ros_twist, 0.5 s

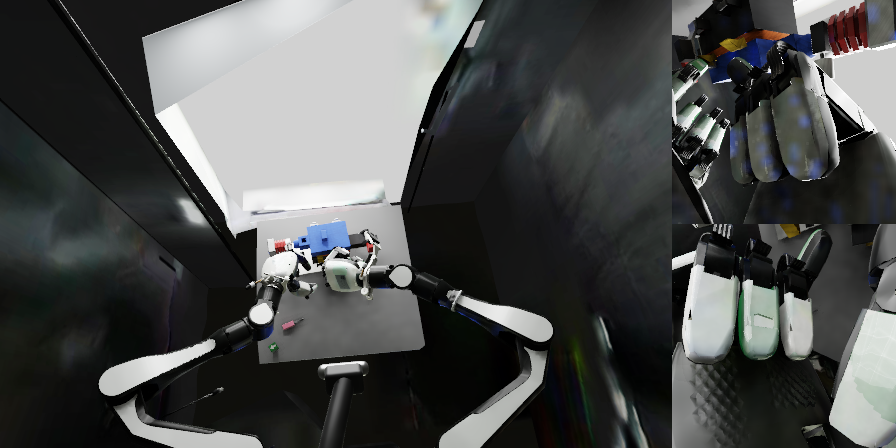R 457 -9 125, 16 -3 -99, 6 -100 4, 32, tips 47 98 70, 52 43 77, 23 78 2, 36 76 -13, 48 75 -28. L 411 88 145, 19 -86 -47, 96 25 -7, 41, tips 29 -109 66, 35 -47 72, 9 -85 -1, 27 -83 -16, 40 -82 -29. Camera 74 8 1189, 43 0 -90, -4 -100 -2

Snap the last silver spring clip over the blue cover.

right_twist: {linear: {x: 0.008, y: -0.001, z: 0.021}, angular: {x: 0.04, y: 0.08, z: 0.00}}
right_gripper: {position: 0.038}
right_thumb: {thumb_x: 0.000, thumb_y: 0.000, thumb_z: 0.000}
right_index: {index_x: 0.000, index_y: 0.000, index_z: 0.000}
right_middle: {middle_x: 0.000, middle_y: 0.000, middle_z: 0.000}
right_ring: {ring_x: 0.000, ring_y: 0.000, ring_z: 0.000}
right_little: {little_x: 0.000, little_y: 0.000, little_z: 0.000}
left_twist: {linear: {x: 0.000, y: 0.000, z: 0.000}, angular: {x: 0.00, y: 0.00, z: 0.00}}
left_gripper: {position: 0.046}
left_thumb: {thumb_x: 0.000, thumb_y: 0.000, thumb_z: 0.000}
left_index: {index_x: 0.000, index_y: 0.000, index_z: 0.000}
left_middle: {middle_x: 0.000, middle_y: 0.000, middle_z: 0.000}
left_ring: {ring_x: 0.000, ring_y: 0.000, ring_z: 0.000}
left_little: {little_x: 0.000, little_y: 0.000, little_z: 0.000}
